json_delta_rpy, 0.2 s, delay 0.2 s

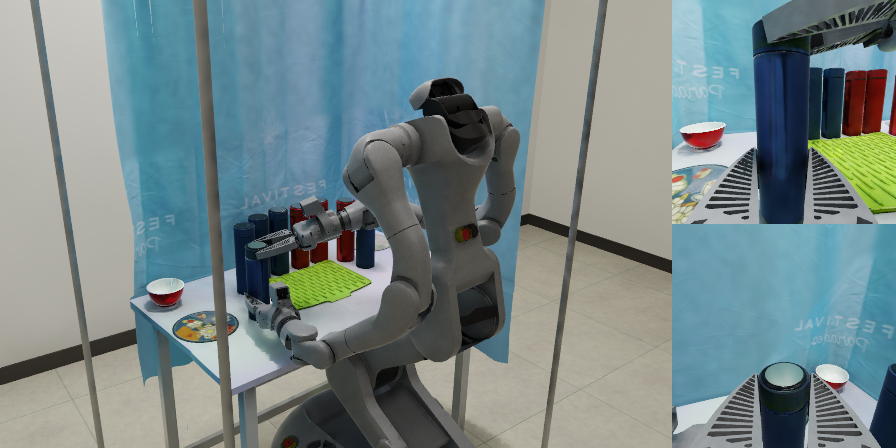R 420 238 207, 37 90 -23, 93 -37 1, 65. L 417 245 70, 96 -26 -6, -26 -97 -1, 65. Camera -1006 1162 897, 72 -61 -34, -65 -76 0

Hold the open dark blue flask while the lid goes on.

{"right": {"position": {"x": 0.6, "y": 0.2, "z": 0.0}, "rotation": {"roll": -0.2, "pitch": -0.2, "yaw": -2.5}, "grip": 0.20}, "left": {"position": {"x": -0.2, "y": -0.1, "z": -0.5}, "rotation": {"roll": -0.3, "pitch": 0.0, "yaw": 0.5}, "grip": 0.19}}
